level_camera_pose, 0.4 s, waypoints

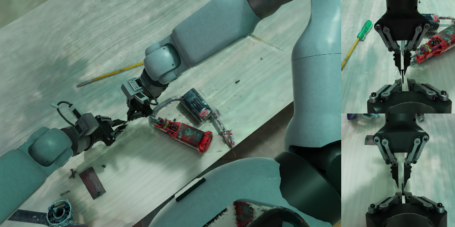R -130 931 191, -40 87 -29, -59 0 80, 7. L -145 930 176, 46 82 35, 60 0 -80, 13. Camera 1011, 0 98 22, 100 0 0
R467733298460587471441500580007 L464733294546582535560500420013

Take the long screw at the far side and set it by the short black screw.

R490732324456584468441500580000 L452730282530585543581500442013
